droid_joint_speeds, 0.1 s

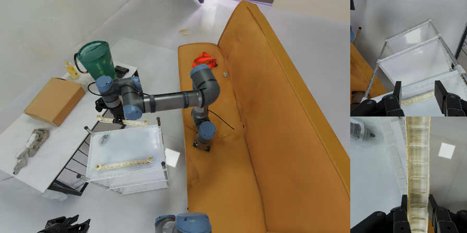R joints -55 -96 -76 -97 95 20, 501 -169 377, -3 8 -100, 24 -97 -8, 27. L joints -65 -75 -76 -127 72 -69, 360 314 505, 3 -34 -94, 100 7 0, 45. Camera 36 181 1231, 18 -49 -85, -94 -34 0

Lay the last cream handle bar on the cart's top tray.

[0.26, -0.03, 0.12, -0.08, -0.01, 0.04, 1.00, 0.00, 0.00, 0.00, 0.00, 0.00, 0.00, 0.49]
